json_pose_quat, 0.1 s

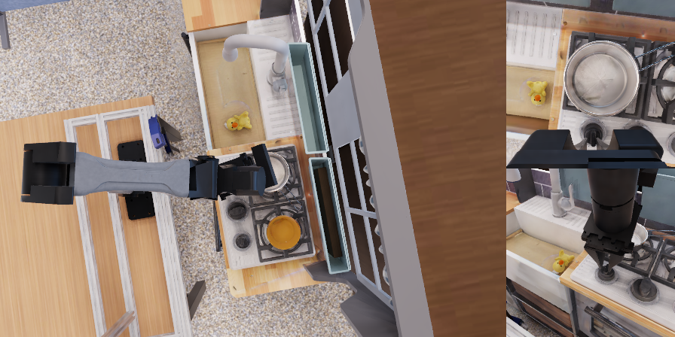R 236 -42 33, 32 5 -95, 13 -99 -1, 14. Camera 291 -72 962, 1 5 -100, 98 -17 0
{"arm": {"position": [0.236, -0.042, 0.033], "rotation": [0.015, -0.984, -0.065, -0.163], "gripper": 0.014}}

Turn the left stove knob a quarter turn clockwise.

{"arm": {"position": [0.236, -0.043, 0.032], "rotation": [0.013, -0.984, -0.064, -0.163], "gripper": 0.000}}
